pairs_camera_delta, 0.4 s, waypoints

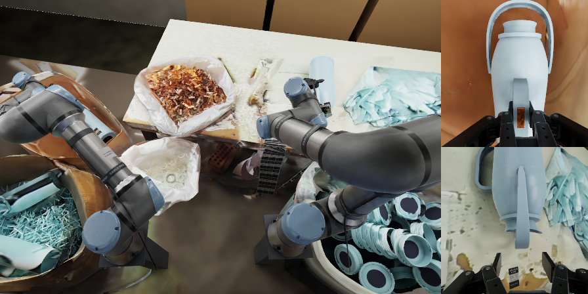R 416 -135 1091, 55 20 81, 83 -10 -54, 64. L -803 -174 1391, 26 41 88, 60 -78 18, 23. Camera 998, 0 -49 -87

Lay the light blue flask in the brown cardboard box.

R: position x=+0 y=+0 z=+0 rotation rx=+0.0 ry=+0.0 rz=+0.0 grip=-1 | L: position x=+0 y=+3 z=+2 rotation rx=-0.3 ry=+0.1 rz=-0.1 grip=-23
